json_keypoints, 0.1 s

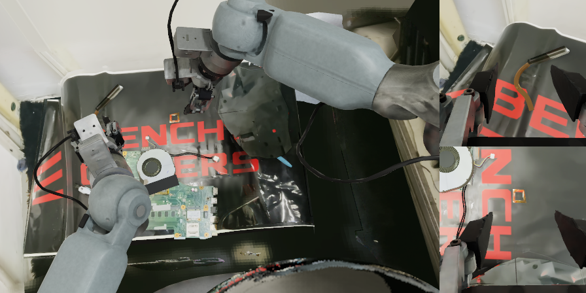R 542 64 109, 1 37 -93, 100 0 1, 60. L 509 265 100, 73 30 -61, 37 -93 -1, 50. Camera 123 30 1068, 30 -3 -95, -9 -100 0
{"right": {"points": [541.4, 19.4, 220.7, 502.3, 63.8, 108.9, 582.1, 64.1, 109.6]}, "left": {"points": [421.8, 229.5, 173.7, 522.5, 233.0, 99.7, 496.4, 297.9, 100.4]}}

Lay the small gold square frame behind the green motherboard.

{"done": true}
